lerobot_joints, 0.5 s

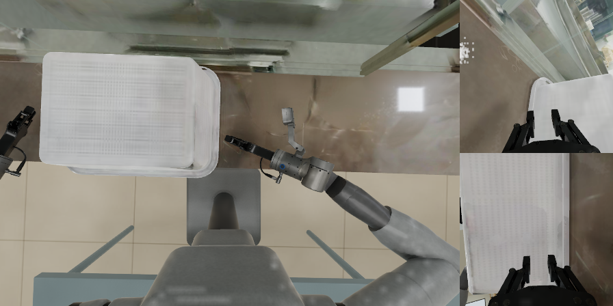R joints 20 65 -53 -124 131 16 -10, 344 -20 82, 37 85 -38, 0 -41 -91, 24. L joints 66 74 -42 -78 -125 25 -31, 420 565 81, 91 -26 -33, 13 -58 81, 25. Camera 296 -2 709, 1 -2 -100, 0 -100 2
{"right_j1.pos": 19.9, "right_j2.pos": 64.6, "right_j3.pos": -52.9, "right_j4.pos": -123.6, "right_j5.pos": 130.9, "right_j6.pos": 16.0, "right_j7.pos": -9.7, "right_grip.pos": 34, "left_j1.pos": 66.5, "left_j2.pos": 73.9, "left_j3.pos": -42.2, "left_j4.pos": -77.9, "left_j5.pos": -124.6, "left_j6.pos": 24.9, "left_j7.pos": -31.0, "left_grip.pos": 34}

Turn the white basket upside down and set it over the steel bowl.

{"right_j1.pos": 19.6, "right_j2.pos": 65.0, "right_j3.pos": -52.5, "right_j4.pos": -123.9, "right_j5.pos": 131.2, "right_j6.pos": 16.0, "right_j7.pos": -10.2, "right_grip.pos": 34, "left_j1.pos": 66.7, "left_j2.pos": 73.3, "left_j3.pos": -42.6, "left_j4.pos": -78.1, "left_j5.pos": -124.6, "left_j6.pos": 25.1, "left_j7.pos": -30.6, "left_grip.pos": 33}
